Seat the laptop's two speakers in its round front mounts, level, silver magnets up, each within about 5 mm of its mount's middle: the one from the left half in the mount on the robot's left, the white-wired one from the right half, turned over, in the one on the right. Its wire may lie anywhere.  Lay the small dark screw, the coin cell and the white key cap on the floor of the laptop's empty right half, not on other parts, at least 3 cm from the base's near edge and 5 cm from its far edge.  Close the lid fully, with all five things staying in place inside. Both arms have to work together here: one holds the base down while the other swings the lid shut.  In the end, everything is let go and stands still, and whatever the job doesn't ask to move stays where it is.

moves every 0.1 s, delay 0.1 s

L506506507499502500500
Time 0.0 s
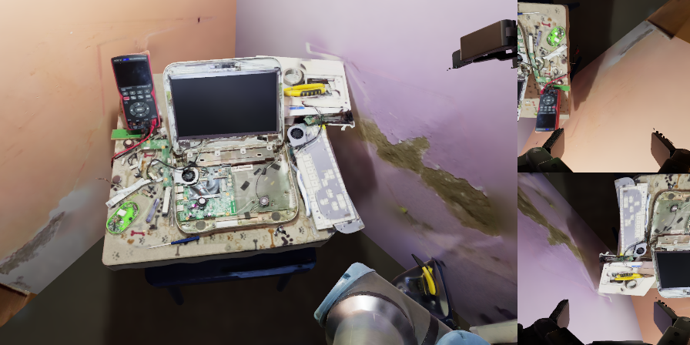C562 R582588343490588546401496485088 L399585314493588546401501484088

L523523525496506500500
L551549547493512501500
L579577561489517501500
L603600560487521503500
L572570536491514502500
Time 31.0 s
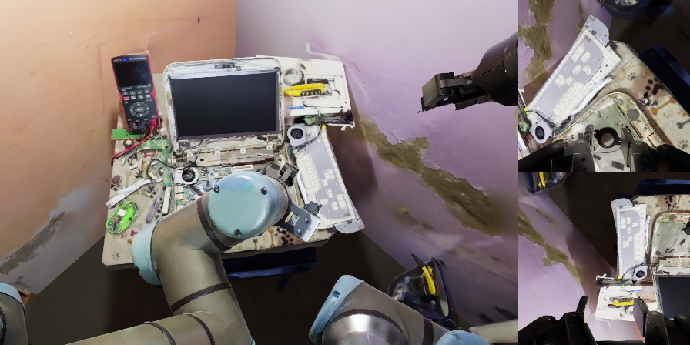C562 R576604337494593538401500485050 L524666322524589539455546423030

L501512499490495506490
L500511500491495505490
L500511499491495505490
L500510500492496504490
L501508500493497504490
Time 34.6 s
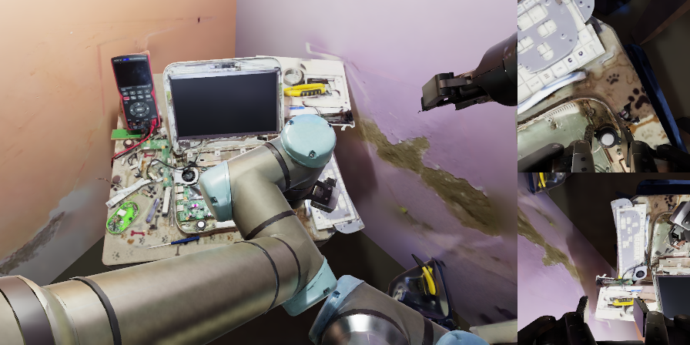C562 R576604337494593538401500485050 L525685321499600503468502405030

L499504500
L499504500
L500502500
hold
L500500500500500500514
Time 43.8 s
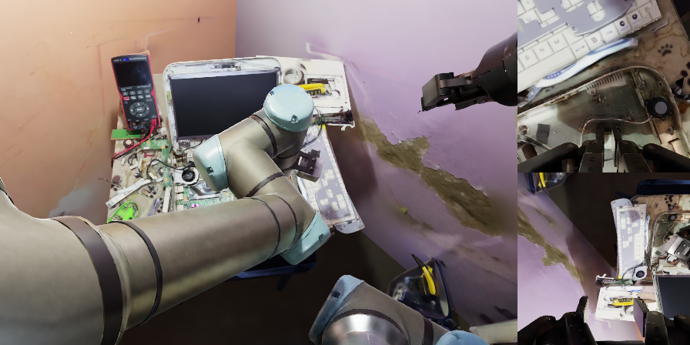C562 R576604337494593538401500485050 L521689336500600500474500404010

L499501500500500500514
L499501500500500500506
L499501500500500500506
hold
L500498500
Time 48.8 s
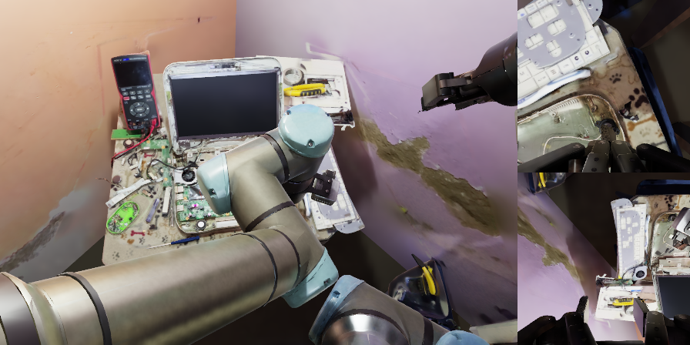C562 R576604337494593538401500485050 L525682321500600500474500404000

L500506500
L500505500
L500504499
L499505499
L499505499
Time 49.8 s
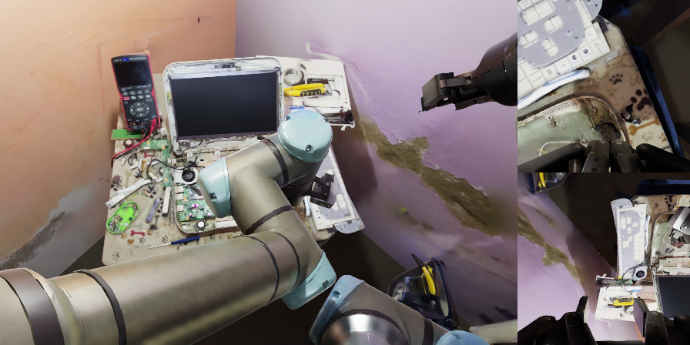C562 R576604337494593538401500485050 L525685321500600500474500404000

L499505500
L499504500
L499504500
L499504500
L499504500
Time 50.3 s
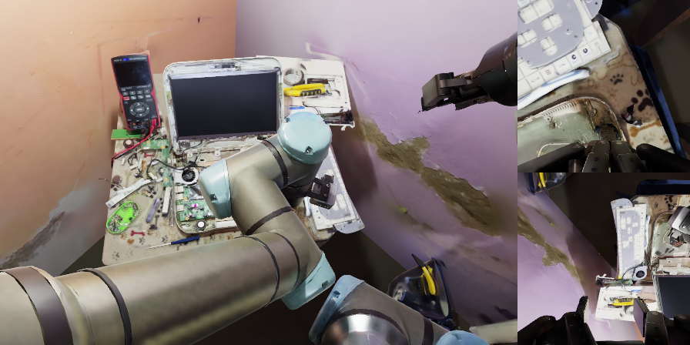C562 R576604337494593538401500485050 L525686321500600500474500404000

L499503500
L499502500
L499502500
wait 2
L500502500
hold
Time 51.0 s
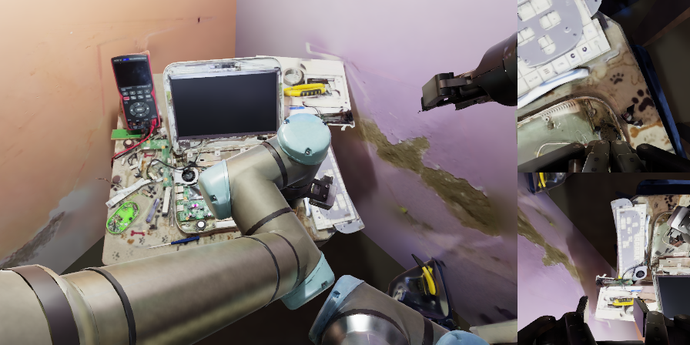C562 R576604337494593538401500485050 L525687321500600500474500404000

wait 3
L500498500
L500496500
L500492500
L501488500
L501483500
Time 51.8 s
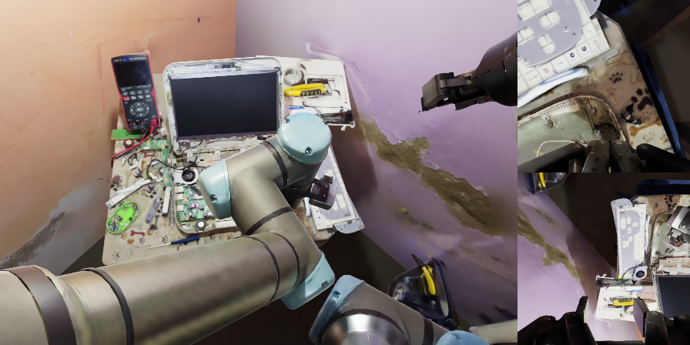C562 R576604337494593538401500485050 L525686321500600500474500404000

L501480500
L501474501500500500540
L501470501500500500540
L501478501500500500540
L501490500500500499540
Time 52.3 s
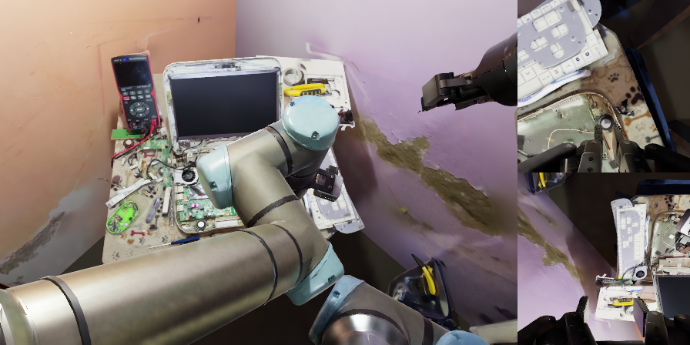C562 R576604337494593538401500485050 L525676321500600500474500404019

L501499500500500500535
L501499500500500499522
L500499500500500500510
hold
hold
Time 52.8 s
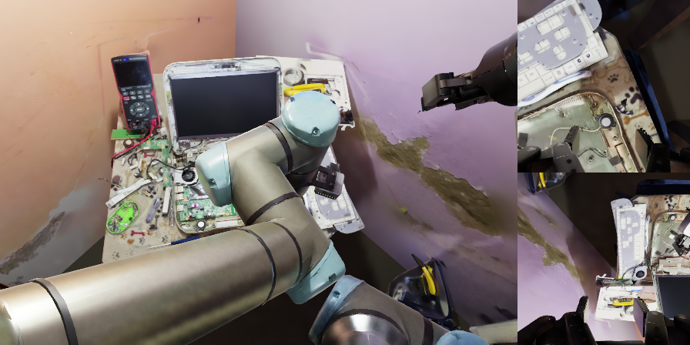C562 R576604337494593538401500485050 L525675321500600500474500404060

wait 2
L500499501
L497500502500502500500
L494500504500504500500
L489501507500506500500
L486502509500508500500
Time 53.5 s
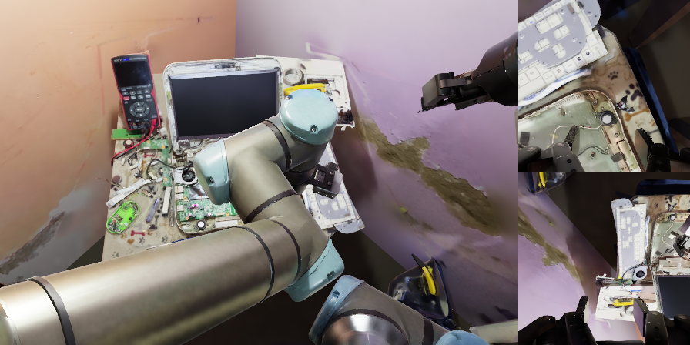C562 R576604337494593538401500485050 L524675322500600500471500404060

L482502511500510500500
L479502512500512500500
L476502513500513500500
L474503514500514500500
L471503515500516500500
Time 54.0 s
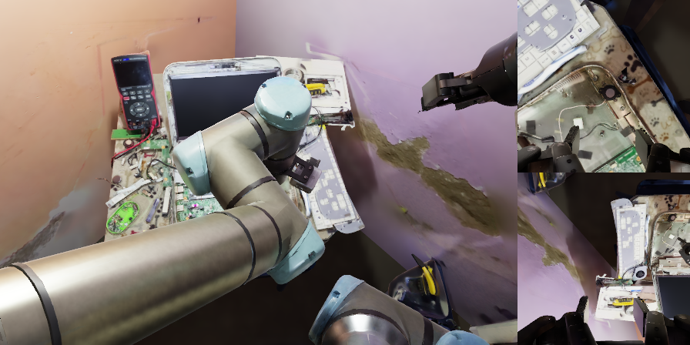C562 R576604337494593538401500485050 L515675328500600500454500411060

L468504516500517500500
L466504515500518500500
L465504515500519500500
L463503515500520500500
L461503514500520500500
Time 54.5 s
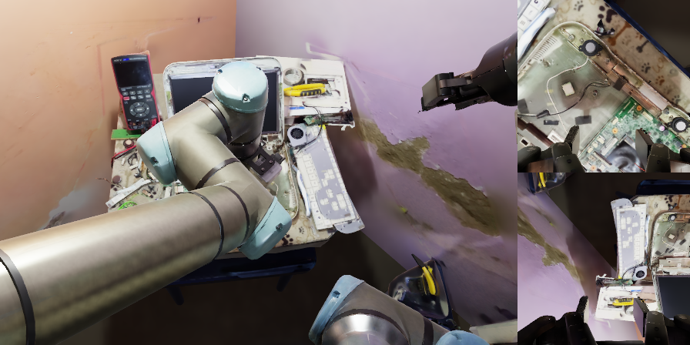C562 R576604337494593538401500485050 L500677335500600500431500427060

L459504513500521500500
L459504512500521500500
L458504511500522500500
L458504509500521500500
L458504508500522500500
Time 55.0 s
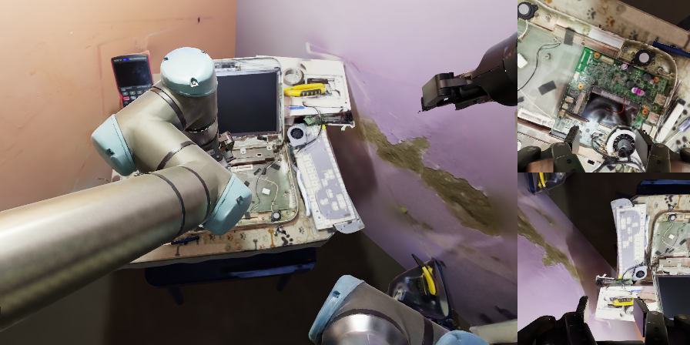C562 R576604337494593538401500485050 L480678341500600500410500457060

L459504507500521500500
L459504506500522500500
L460504504500521500500
L461504502500521500500
L462503501500519500500
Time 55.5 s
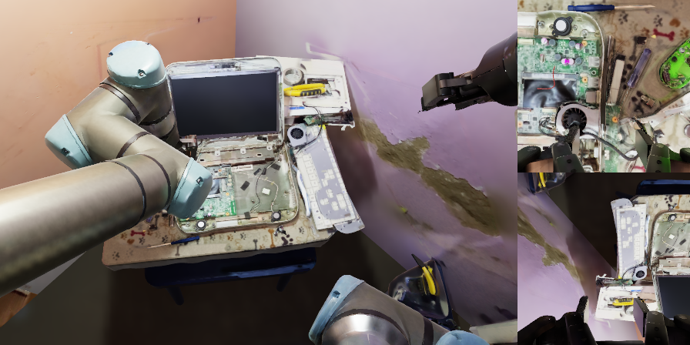C562 R576604337494593538401500485050 L463680344500600500401500487060

L463503500500519500500
L466503500500517500500
L468503499500517500500
L471503498500515500500
L473503497500514500500
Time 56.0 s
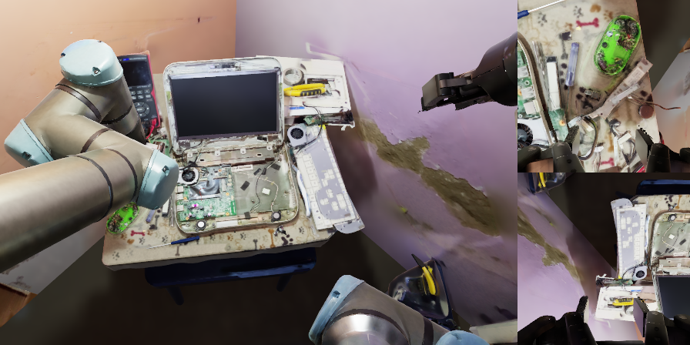C562 R576604337494593538401500485050 L448681344500600501401500515060

L477503497500513500500
L479502497500511500500
L483502497500509500500
L486502498500507500500
L490501498500506500500
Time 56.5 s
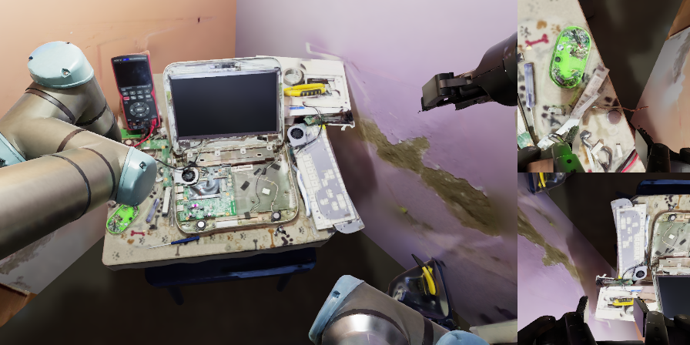C562 R576604337494593538401500485050 L438682343500600501406500533060

L493501499499504500500
L497501499
hold
hold
hold
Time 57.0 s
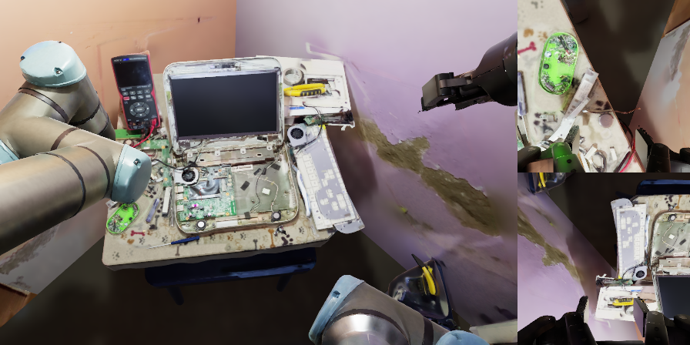C562 R576604337494593538401500485050 L436682342500600500407500537060

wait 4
L500505499500500500469
L499510498500501500469
L499514498500501500469
L499514498500502500485
L499515499
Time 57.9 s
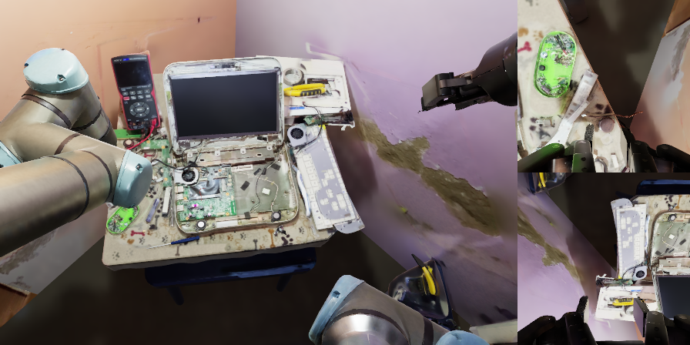C562 R576604337494593538401500485050 L436686342500600500407500538029

L500515499
L500511500
L500506499
L500503500
L500503499
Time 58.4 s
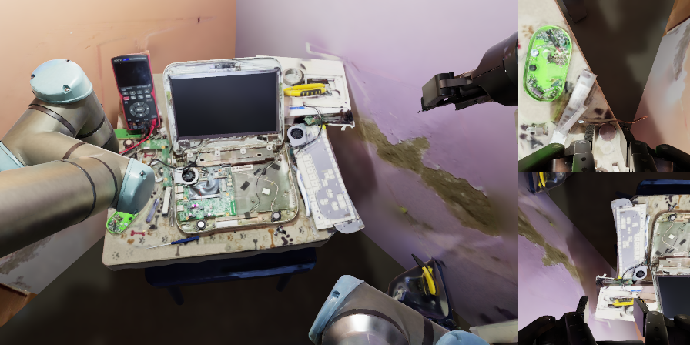C562 R576604337494593538401500485050 L435690342500600500408500539029

L500503500
hold
L500500500500500500471
L500500500500500500471
L500500500500500500471
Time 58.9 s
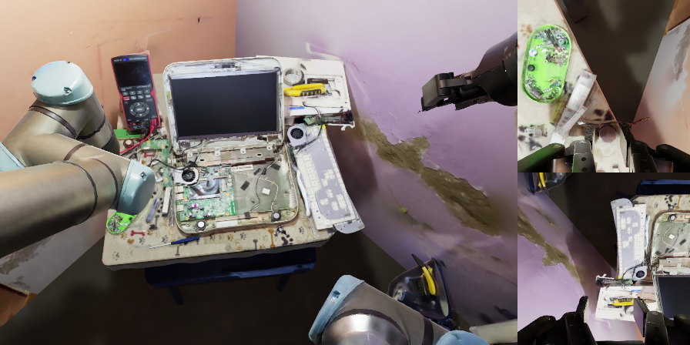C562 R576604337494593538401500485050 L436691342500600500408500539024

L500498499500500500482
L500499500500500500482
L500498499500500500482
L500497500
L500495500
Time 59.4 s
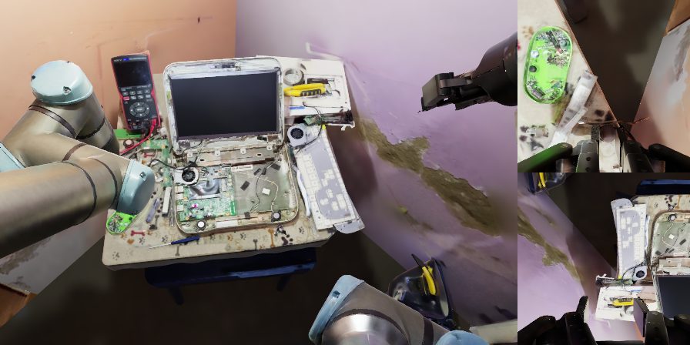C562 R576604337494593538401500485050 L436691341500600500408500539018

L500491500
L500488501
L501467501
L500448501
L500457501
